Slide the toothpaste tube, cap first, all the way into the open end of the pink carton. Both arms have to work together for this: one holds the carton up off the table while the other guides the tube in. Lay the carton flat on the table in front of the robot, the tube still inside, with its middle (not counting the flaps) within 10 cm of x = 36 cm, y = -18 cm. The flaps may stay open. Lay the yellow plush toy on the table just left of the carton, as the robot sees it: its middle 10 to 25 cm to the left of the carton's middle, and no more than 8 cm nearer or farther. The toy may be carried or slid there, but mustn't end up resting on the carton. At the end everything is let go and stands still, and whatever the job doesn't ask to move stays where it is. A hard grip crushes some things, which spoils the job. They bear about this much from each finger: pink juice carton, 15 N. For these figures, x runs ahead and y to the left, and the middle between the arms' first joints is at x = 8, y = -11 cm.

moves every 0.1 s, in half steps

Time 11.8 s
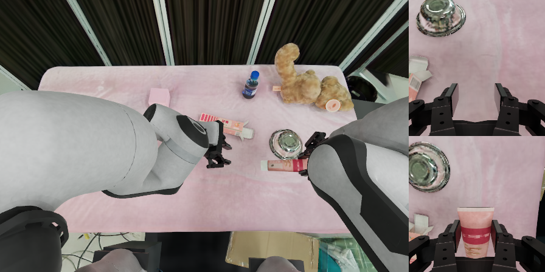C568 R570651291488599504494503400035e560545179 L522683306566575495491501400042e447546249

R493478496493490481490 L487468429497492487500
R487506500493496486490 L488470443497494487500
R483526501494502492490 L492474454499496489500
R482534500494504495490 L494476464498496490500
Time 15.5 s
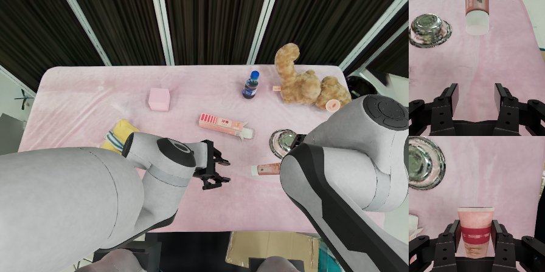C568 R564658291496600500497500400035e559543183 L520677292574567498497500400044e447541233

L505518556501508514514
L509524583503510518510
L513532602503510521500
L517540611503510521500
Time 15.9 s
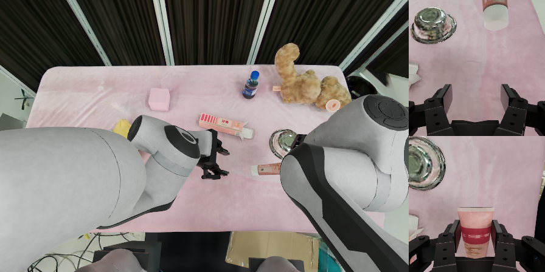C568 R564658291496600500497500400035e559543183 L520678300568573495492501400056e446543239

L517544611503512521500
L518546612503512521500
L520544613505512522500
L523542613505510522500
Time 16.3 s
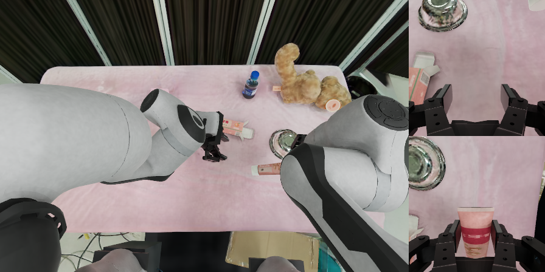C568 R564658291496600500497500400035e559543183 L520681313561579491485500401056e447547250

L527540614506510521500
L530540614506510521500
L529538608507510519500
L527532586506506515500
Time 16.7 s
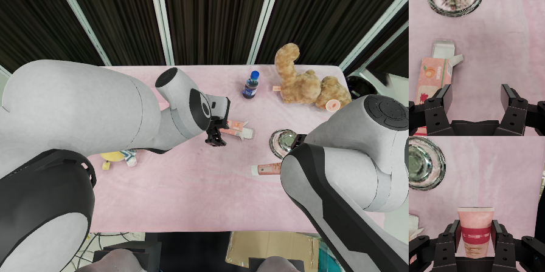C568 R564657291496600500497500400035e559543183 L521686328550586489479499402056e449553261

L526528574505506512500
L524522565505506509500
L524518562504506508500
L523514556502506507500
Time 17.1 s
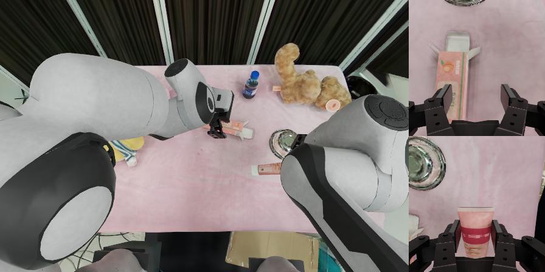C568 R564657291496600500497500400035e559543183 L522689335545589489477500403056e452557266

L523512548500506506500
L521510541502504504500
L522510536502504504500
L520508535502504504500
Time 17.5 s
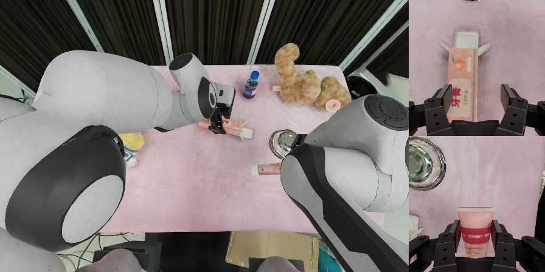C568 R564657291496600500497500400035e559543183 L522690340543590489475499403056e453560268

L520508532502504504500
L520506532502504504500
L519506527
L519504521
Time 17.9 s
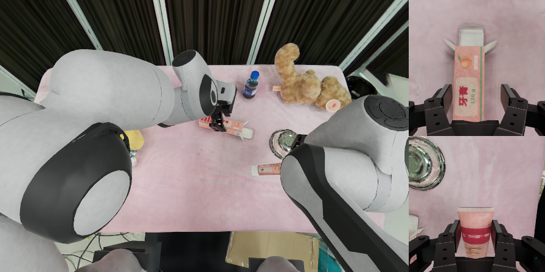C568 R564657290496600500497500400035e559543183 L523691342541590488474499403056e454561270

L517502517
L517502514
L517500514
L515500513
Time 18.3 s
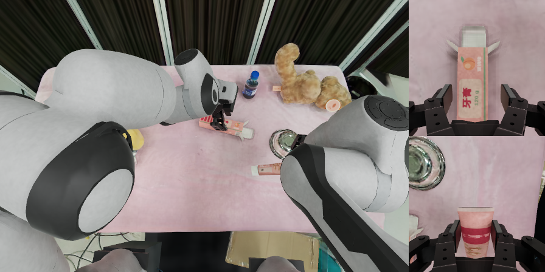C568 R564657290496600500497500400035e559543183 L524691343541591488474500404056e455562270

L511502509
L505502504
hold
hold
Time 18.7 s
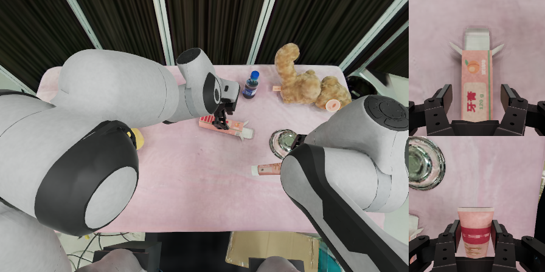C568 R564657290496600500497500400035e559543183 L525692344541591488473500404056e455563271

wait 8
L498518499
L498534499
L500546497
L500542500
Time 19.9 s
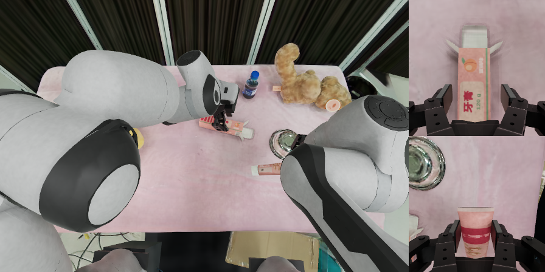C568 R564657290496600500497500400035e559543183 L525694343540591487473498404056e455564272

L502542504
L504538511
L504538511
L502544510
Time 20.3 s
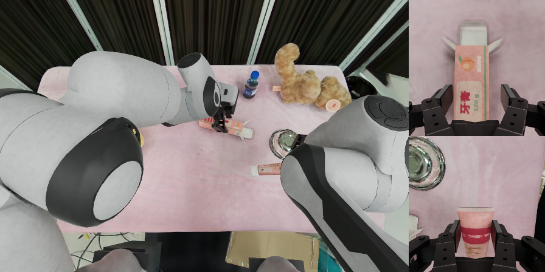C568 R564657290496600500497500400035e559543183 L525696343540591487474497404056e456565273

L502548507
L502552507
L499552507
L501546508
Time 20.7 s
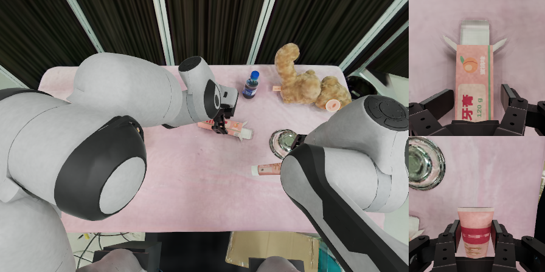C568 R564657290496600500497500400035e559543183 L525700343540591487474497404056e456567275

L502536510
L502526510
L504520511505502497500
L504518511505502497500
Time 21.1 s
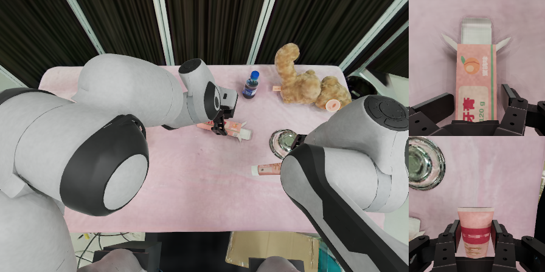C568 R564657290496600500497500400035e559543183 L525702343539591486473497404056e457568276

L504516511505502497500
L504514508
L505508507
L506500505
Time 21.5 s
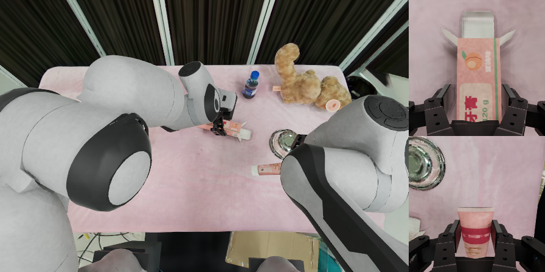C568 R564657290496600500497500400035e559543183 L524705344540591488472499404056e457569277

L507494504
L504492501
L500494500
L498496499
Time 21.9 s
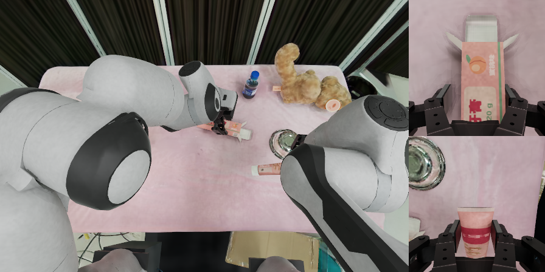C568 R564657290496600500497500400035e559543183 L525704344541591488473500404056e457570277

L497498497
L498498496
L498498496
L498498496
L498498496
L498498496
L498498496
L498498496
L492498494
L486498491
L482496490
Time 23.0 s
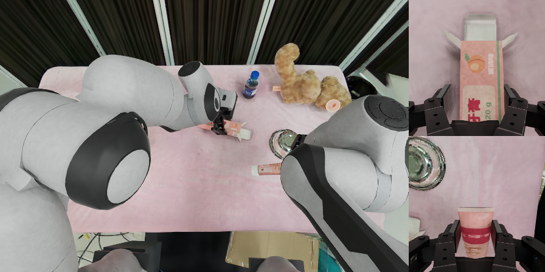C568 R564657290496600500497500400035e559543183 L525704344541590488473500404056e457570277

L482496490
L487494494
L492492494
L495492496
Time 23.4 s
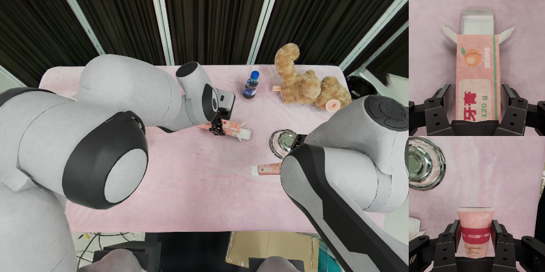C568 R564657291496600500497500400035e559543183 L523705344541590488473499404056e456569277

L497492495
L495494496
L495494496
L497496497
hold
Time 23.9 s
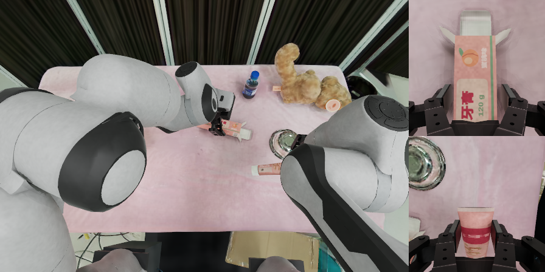C568 R564657291496600500497500400035e559543183 L523704343541591488473499404056e456568276

hold
hold
hold
hold
L500502503500500500486
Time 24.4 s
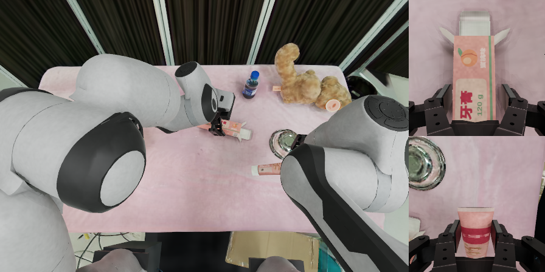C568 R564657291496600500497500400035e559543183 L523703343541591488473499404054e456568276

L500502503500500500486
L500502503500500500489
hold
hold
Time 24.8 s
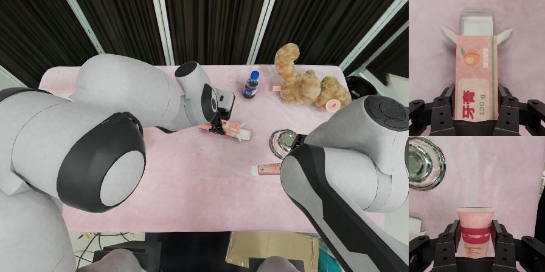C568 R564657291496600500497500400035e559543183 L523703343541591488473499404042e455568276

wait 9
L501458493
L500414484500498497500
L496412455498494490500
L489420420494490485500
L477442387493488484500
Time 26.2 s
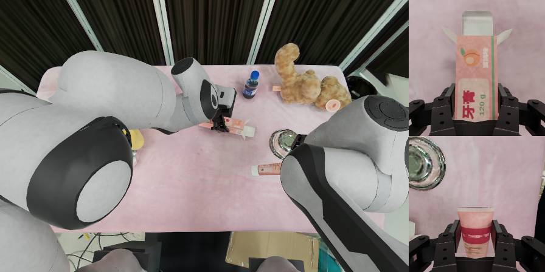C568 R564657291496600500497500400035e559543183 L525694340547588490476501403042e453562272

L472468403495492488500
L467478402498492490500
L470480402497490487500
L474480394497488485500
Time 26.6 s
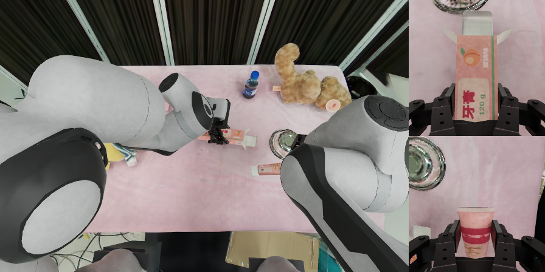C568 R564657291496600500497500400035e559543183 L523692327555583490482500402042e449557266

L473482414499490489500
L471482413501490490500
L471480410499488489500
L473478399499488486500
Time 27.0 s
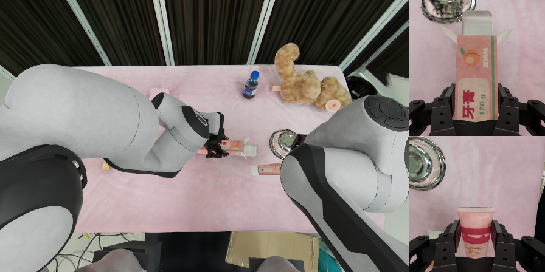C568 R564657291496600500497500400035e559543183 L522690315563578492488500401042e446552261

L473482417499492492500
L473480414499492489500
L475476411499490486500
L476476407499490483500
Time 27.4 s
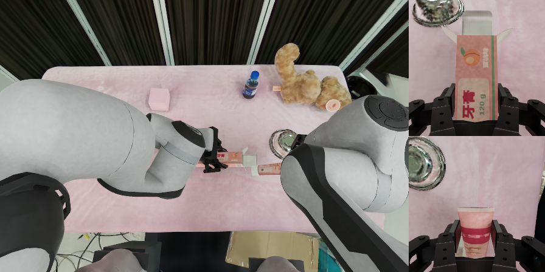C568 R564657291496600500497500400035e559543183 L520689304568573495494500400042e445549255

L477478418499492486500
L491440430499494489500
L503404440499494489500
L505410457499496492500
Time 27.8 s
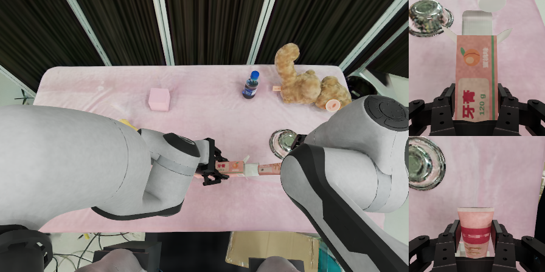C568 R564657291496600500497500400035e559543183 L521684295573569496496499400042e446545245

L496432468501494496500
L486462476
L487482478
L490490481494498498500
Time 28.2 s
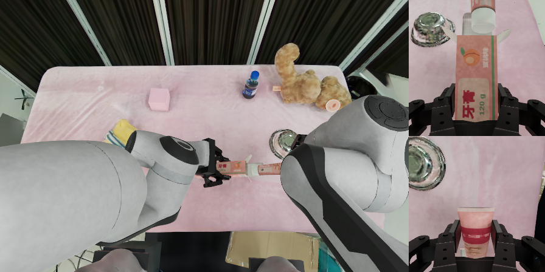C568 R564657291496600500497500400035e559543183 L521678294573568499497501400042e447541235

L493492484494498498500
L495494488
L494494495
L496494499
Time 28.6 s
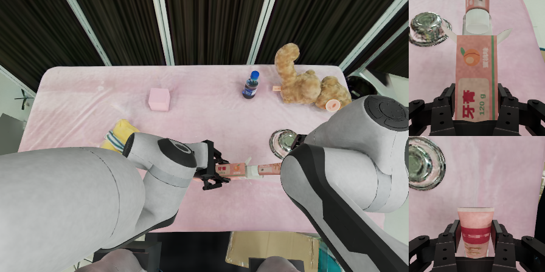C568 R564657291496600500497500400035e559543183 L520677292573568498498499400042e447541233

L499496502
hold
hold
hold
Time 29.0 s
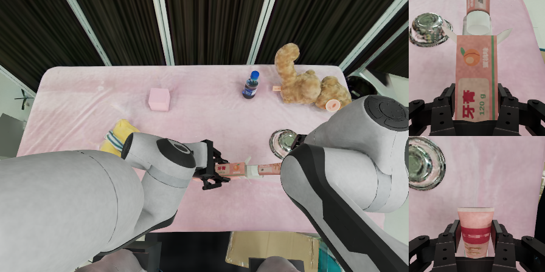C568 R564657291496600500497500400035e560543183 L520677292574568498499499400042e447541232

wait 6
R493504502502500504490
R485508506502498507490
R475514505502498507490
R465518505
R449524504
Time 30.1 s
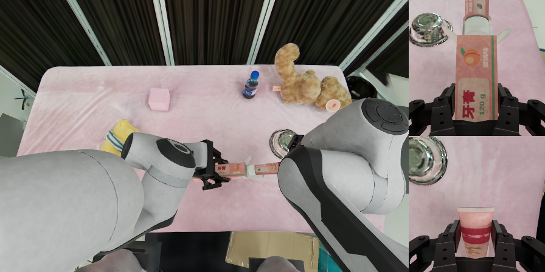C568 R561659291494600502499502400035e561543183 L520677292574568498498499400042e447541232

R438528503
R429532503
R424534504497506500490
R428534505496506499490
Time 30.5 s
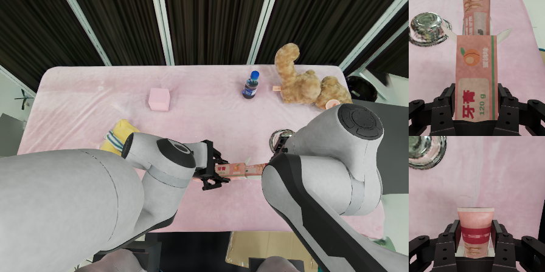C568 R552662291492600503501503400035e561543185 L520677291574568498498499400042e447541232

R435532506496506499490
R445528506496506499490
R462522505497508500490
R468520504497508500490
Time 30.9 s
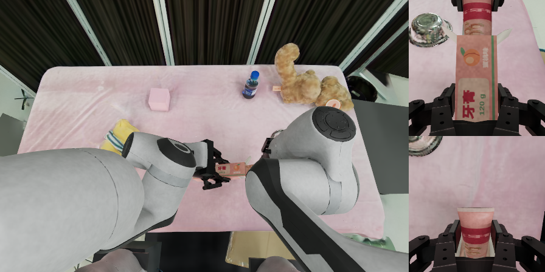C568 R545665291493600502501502400035e561541189 L520677292574568498498499400042e447541232

R471518504497508500490
R471516504497506500490
R469516503497506500490
R469516503497506500490
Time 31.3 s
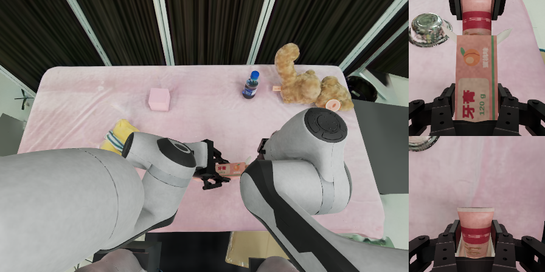C568 R542666291493600502501502400035e561541191 L520677292574568498498499400042e447541232

R471516504497506500490
R472516502497506500490
R477514502497506500490
R482512503497506500490
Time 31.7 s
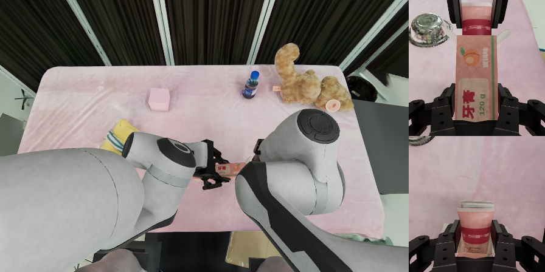C568 R540667291492600502501502400035e561541192 L520677292574568498498499400042e447541232

R486510504497506500490
R489508504497506500490
R489508504497506500490
R489506504497506500490
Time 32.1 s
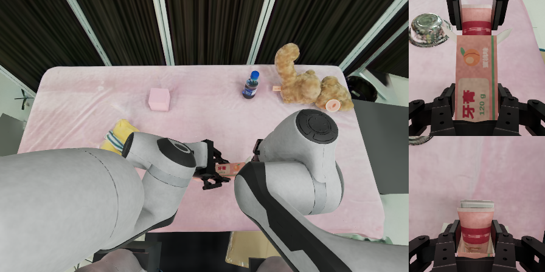C568 R539667291492600502500502400035e561541193 L520677292574568498498499400042e447541232

R489506504497506500490
R493504505
R498500506
R500498506
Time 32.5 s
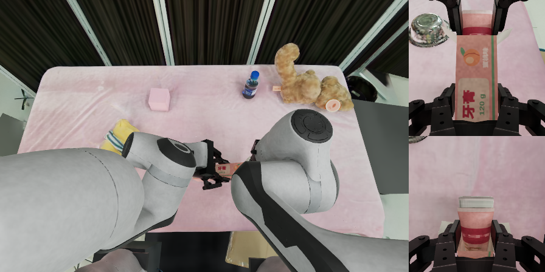C568 R538668291492600501498501400035e560540194 L520677292574568498498499400042e447541232

R502498504
hold
hold
R504498498
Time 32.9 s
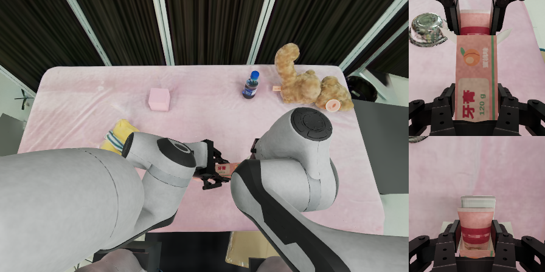C568 R538668292492600501498501400035e560540195 L520677292574568498498499400042e447541232

R504498498
hold
hold
hold
hold
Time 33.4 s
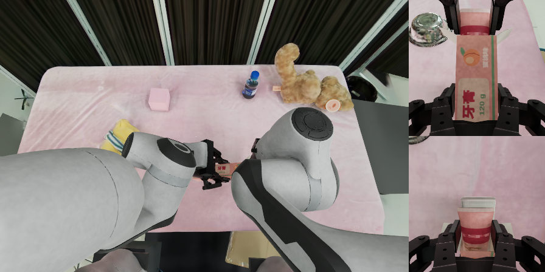C568 R538668292492600501497501400035e560540195 L520677292574568498498499400042e447541232

R500498497498498499517
R500498497498498499517
R500498497498498499517
R503500497498500499511
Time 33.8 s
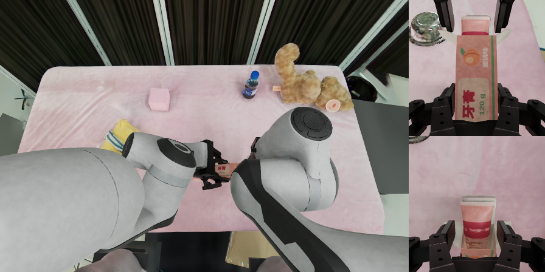C568 R538668292492600501498501400050e560540195 L520677292573568498498499400042e447541233

R503500497
R504500495
R503500497
hold
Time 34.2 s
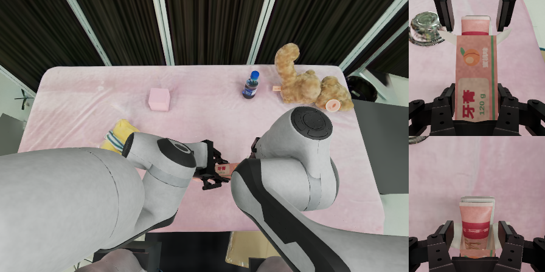C568 R538668292492600501498500400052e560540195 L520677292573568498498499400042e447541233

hold
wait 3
R511488499 L503502500501500490500
R521476500 L506508500500500482500
R530464499 L508512499499500470500
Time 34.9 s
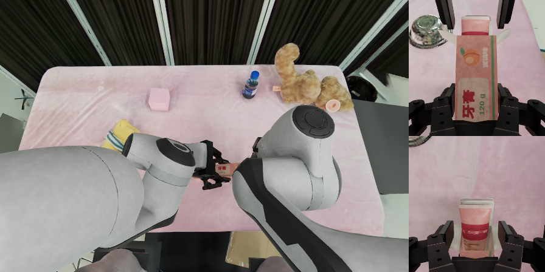C568 R539667292493600500498500400052e560540193 L521677292576565498497500400042e446541234

R534458500 L508518499495500465500
R535456498 L507520501495498462500
R535456498 L507520504495498462500
R544480498503496513500 L512518505497498461500
